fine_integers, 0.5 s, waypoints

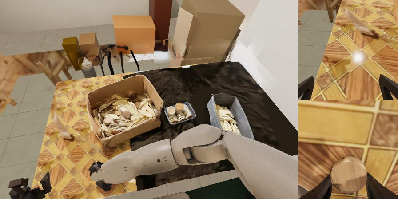R 301 217 15, -1 0 -100, 78 -63 -1, 46. L 355 536 113, 88 9 -47, 9 -100 -1, 89. Base. Head -11 55. Camera 168 47 887, 56 -11 -82, -18 -98 1
30138,21651,1510,-28327,-13457,56,4555,35542,53583,11255,-26422,-1138,-15892,8887,0,0,0,-1874,9517

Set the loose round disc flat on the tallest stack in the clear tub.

31941,17439,4857,-27874,-13700,-329,92,35542,53582,11254,-26419,-1138,-15897,8886,-6,-9,1,-1874,9519
